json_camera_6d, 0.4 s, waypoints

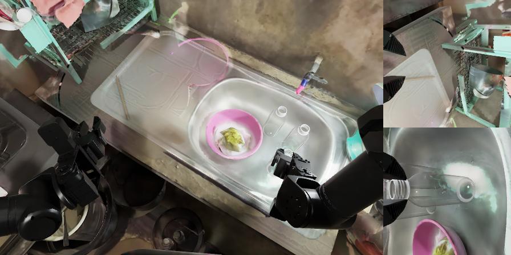R 301 87 863, 24 -23 94, -94 -31 16, 27. L -283 -10 773, -17 -55 82, 93 -37 -6, 30. Camera 986, 0 -43 -90
{"right": {"position": [0.301, 0.087, 0.863], "rotation": [-0.258, 0.920, 0.296, -0.935, -0.315, 0.163], "gripper": 0.027}, "left": {"position": [-0.283, -0.010, 0.773], "rotation": [-0.332, -0.751, -0.571, 0.928, -0.368, -0.055], "gripper": 0.030}}

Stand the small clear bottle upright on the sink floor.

{"right": {"position": [0.300, 0.086, 0.862], "rotation": [-0.261, 0.918, 0.297, -0.934, -0.318, 0.161], "gripper": 0.070}, "left": {"position": [-0.283, -0.010, 0.773], "rotation": [-0.339, -0.747, -0.572, 0.925, -0.375, -0.058], "gripper": 0.030}}
